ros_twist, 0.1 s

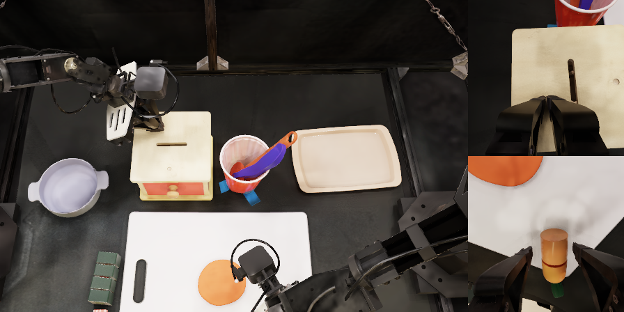R -140 -126 35, 1 1 -100, 52 -85 0, 52. L 212 94 121, -2 -58 -81, -100 5 0, 0. Camera -219 -29 866, 44 -2 -90, -2 -100 2

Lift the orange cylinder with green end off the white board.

right_twist: {linear: {x: 0.000, y: 0.000, z: 0.000}, angular: {x: 0.00, y: 0.00, z: 0.00}}
right_gripper: {position: 0.053}
left_twist: {linear: {x: 0.000, y: 0.000, z: 0.000}, angular: {x: 0.00, y: 0.00, z: 0.00}}
left_gripper: {position: 0.000}
